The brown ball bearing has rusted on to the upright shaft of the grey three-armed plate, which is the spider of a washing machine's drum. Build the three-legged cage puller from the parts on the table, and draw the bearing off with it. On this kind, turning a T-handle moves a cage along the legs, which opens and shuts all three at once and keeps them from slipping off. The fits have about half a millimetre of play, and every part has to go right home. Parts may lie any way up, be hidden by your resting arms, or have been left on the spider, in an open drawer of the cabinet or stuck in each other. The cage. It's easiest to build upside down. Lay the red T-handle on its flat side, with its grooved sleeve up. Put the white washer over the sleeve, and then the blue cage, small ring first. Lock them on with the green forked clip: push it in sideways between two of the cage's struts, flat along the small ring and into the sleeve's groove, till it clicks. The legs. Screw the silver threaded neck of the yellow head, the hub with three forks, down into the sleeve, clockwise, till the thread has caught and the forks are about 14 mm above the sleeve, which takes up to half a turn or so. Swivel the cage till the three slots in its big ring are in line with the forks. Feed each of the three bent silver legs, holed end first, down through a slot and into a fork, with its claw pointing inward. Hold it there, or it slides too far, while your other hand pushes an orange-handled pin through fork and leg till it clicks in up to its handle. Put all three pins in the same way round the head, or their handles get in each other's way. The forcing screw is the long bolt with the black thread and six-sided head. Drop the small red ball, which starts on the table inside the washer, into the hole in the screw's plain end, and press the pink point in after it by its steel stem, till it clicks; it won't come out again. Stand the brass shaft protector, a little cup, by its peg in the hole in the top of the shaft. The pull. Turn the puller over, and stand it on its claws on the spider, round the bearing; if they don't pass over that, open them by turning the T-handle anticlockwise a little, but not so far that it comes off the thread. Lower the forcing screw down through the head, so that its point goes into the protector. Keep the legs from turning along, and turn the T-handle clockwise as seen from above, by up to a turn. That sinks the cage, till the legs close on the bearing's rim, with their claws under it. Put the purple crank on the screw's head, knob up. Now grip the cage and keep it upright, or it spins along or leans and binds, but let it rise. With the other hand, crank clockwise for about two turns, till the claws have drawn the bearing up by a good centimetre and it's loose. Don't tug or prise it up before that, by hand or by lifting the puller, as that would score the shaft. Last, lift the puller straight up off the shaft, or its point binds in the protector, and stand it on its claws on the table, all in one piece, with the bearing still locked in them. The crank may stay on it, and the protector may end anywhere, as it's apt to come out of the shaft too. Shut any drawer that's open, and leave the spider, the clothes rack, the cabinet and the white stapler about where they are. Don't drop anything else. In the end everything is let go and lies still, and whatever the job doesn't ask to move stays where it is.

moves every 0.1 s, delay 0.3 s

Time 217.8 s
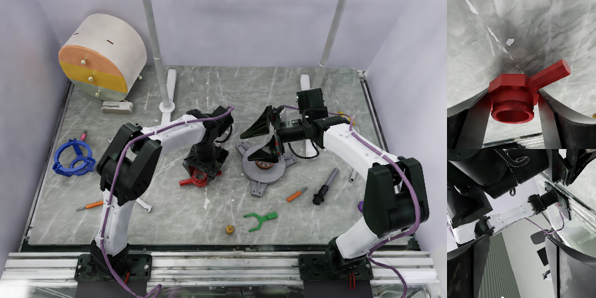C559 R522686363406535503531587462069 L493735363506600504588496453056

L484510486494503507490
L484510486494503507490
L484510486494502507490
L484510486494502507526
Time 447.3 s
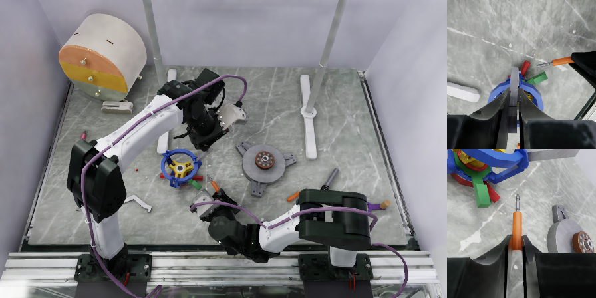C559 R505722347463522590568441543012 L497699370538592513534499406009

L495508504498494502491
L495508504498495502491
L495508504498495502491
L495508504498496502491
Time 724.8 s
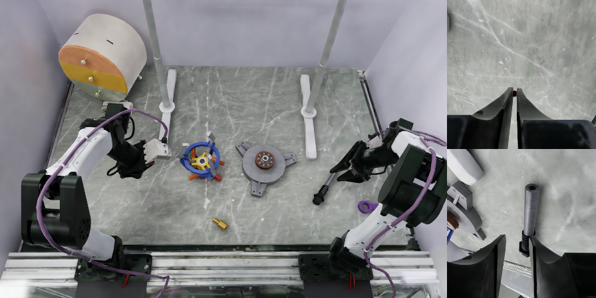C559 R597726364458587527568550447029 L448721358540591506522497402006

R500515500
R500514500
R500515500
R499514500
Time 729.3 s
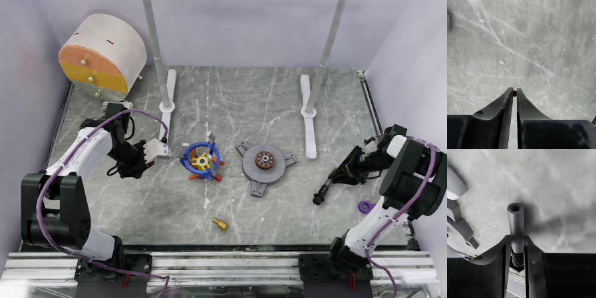C559 R598734364457587526568550447015 L448721358540591507522497402006

R500498498487499481500
R499497497485499479500
R502498494483501477500
R505500491482503477500
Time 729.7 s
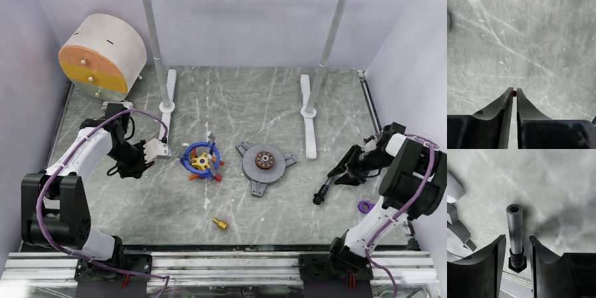C559 R598734365462590523572544447029 L448721358540591507522497402006

R506502490481504477500
R506506488481504477500
R506510486484504483500
R505513485488504489500
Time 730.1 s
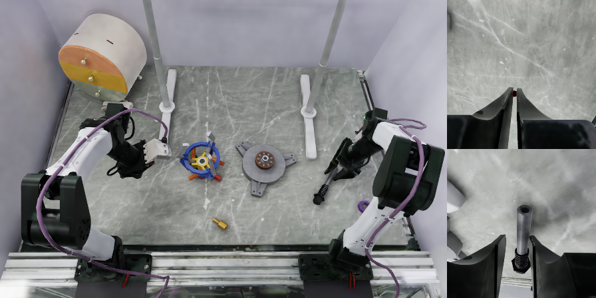C559 R597733367481597512581523446029 L448721358540591507522497402006

R505510486492505494500
R504507488494504496500
R503506489495503497500
R502506489495503497500
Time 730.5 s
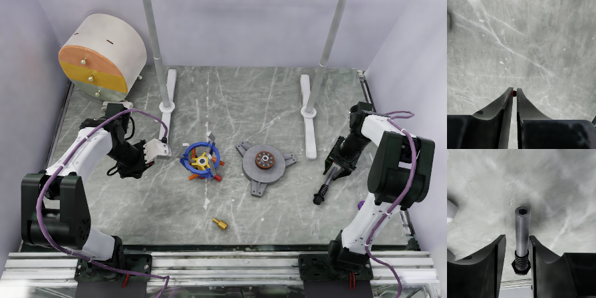C559 R597734367494600502583506444029 L448721358540591507522497402006

R502506489495502498500
R502505489495502498500
R502505489495502498500
R500505490495501499500
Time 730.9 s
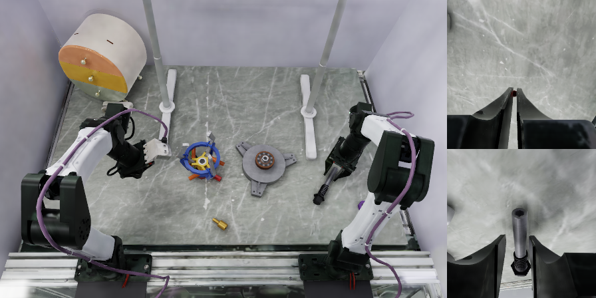C559 R597735367495600501582505443029 L448721358540591507522497402006

R500503492496501499500
R500502495
R500500498
hold
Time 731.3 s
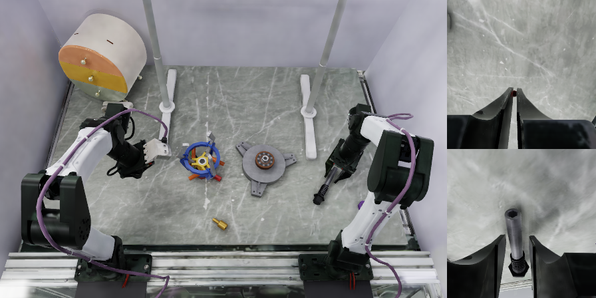C559 R598736365497600498581501441029 L448721358540591507522497402006

hold
hold
hold
R498499502501500501495
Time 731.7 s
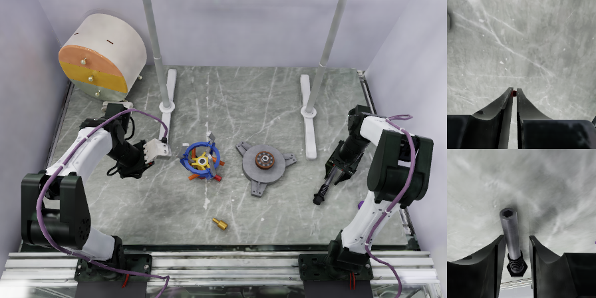C559 R598736364498600496581500441029 L448721358540591507522497402006

R496499504501500501495
R496499504501500501471
R496499503501500501475
R497499503501499500485
R497499503501499501485
R497499503501499501485
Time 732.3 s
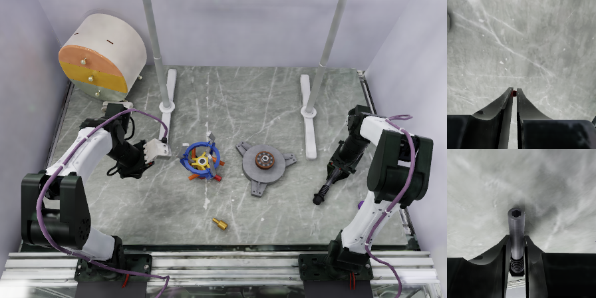C559 R598736364498600496580500441015 L448721358540591507522497402006

R498499503
R498499503
R498499503
R498499503
R499499503
R500499503
R500499503
R500499503
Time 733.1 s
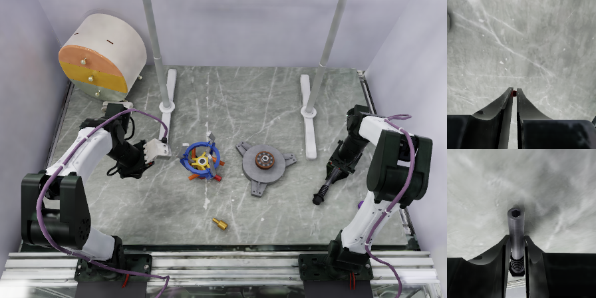C559 R597736364498600496581500441016 L448721358540591507522497402006

R500499503
R500499502
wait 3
R501493500
R501486499
R501471499
R501458497
R501460495
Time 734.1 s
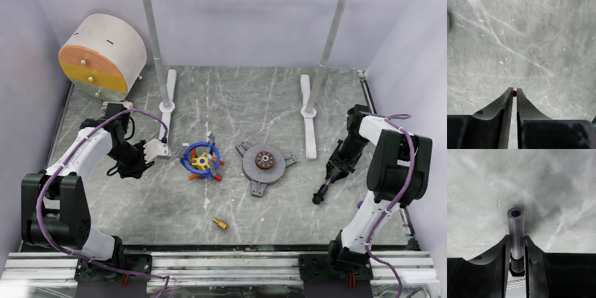C559 R597736365497600497581500441016 L448721358540591507522497402006

R486466491505497500490
R470476485509493501490
R463483483510491501490
R458486485513491502490
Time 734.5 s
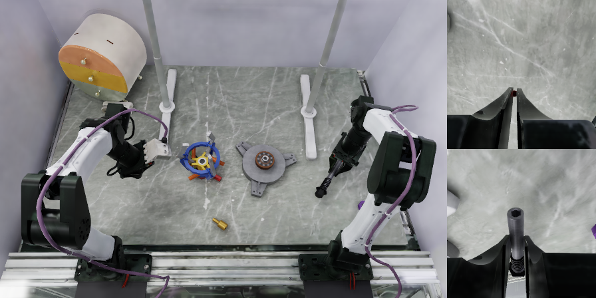C559 R597727367498600499581501441016 L448721358540591507522497402006

R459488492516492502490
R464492494516494502490
R462491496518493502490
R461491498519494502490
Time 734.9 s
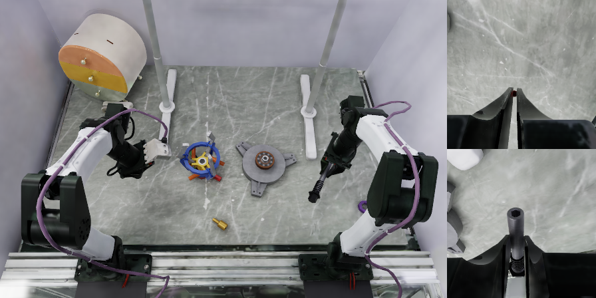C559 R586721362496600508587507451016 L448721358540591507522497402006

R464492500518495502490
R463491501519494502490
R463491502520495502490
R467493503519496501490
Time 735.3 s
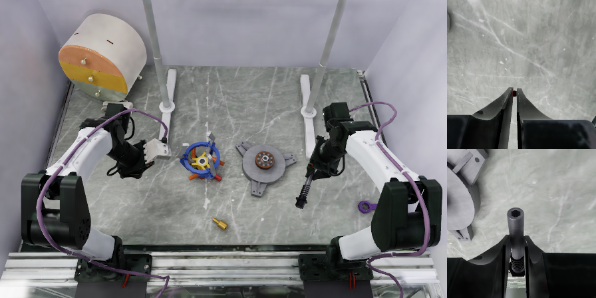C559 R571717358492597524592517465016 L448721358540591507522497402006

R464492503520495501490
R464491506521496502490
R468492507520497502490
R465490507521497502490
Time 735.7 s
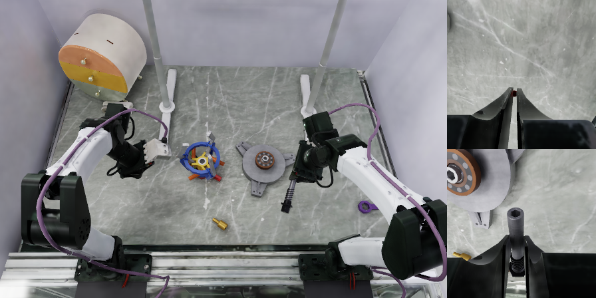C559 R560715355486593535595523477016 L448721358540591507522497402006

R464489509523497503490
R466489510522498503490
R463489509523497504490
R462486512524497504490
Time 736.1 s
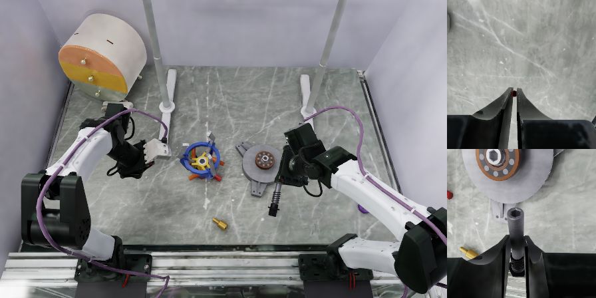C559 R548713353481587546596526491016 L448721358540591507522497402006

R466486513524498505490
R462485512524497506490
R461486512525498506490
R463486512523498506490
